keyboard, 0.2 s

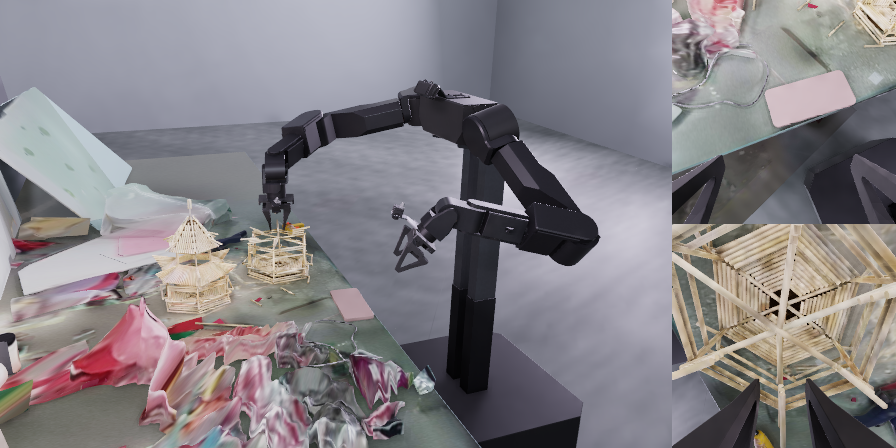R -174 667 1808, 1 100 -2, -100 0 -9, 35. L 156 635 1485, -67 74 3, 5 0 100, 99. Camera 791, 0 34 94, 100 0 0

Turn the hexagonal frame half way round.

R> f16 w1 i1 j1
